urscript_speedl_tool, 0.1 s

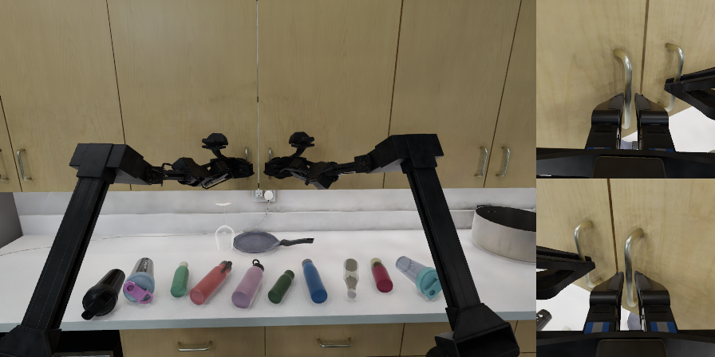R 5 202 955, -56 2 83, 83 1 56, 12. L -71 201 950, 50 0 87, 87 -1 -50, 12. Camera 627, 0 25 97, 100 0 0

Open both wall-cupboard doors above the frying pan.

speedl(in_tool([0.000, -0.005, 0.002, 0.00, 0.00, 0.00]), a=5) # right
rq_move(247) # right
speedl(in_tool([0.000, -0.004, -0.001, 0.01, 0.04, 0.05]), a=5) # left
rq_move(250) # left
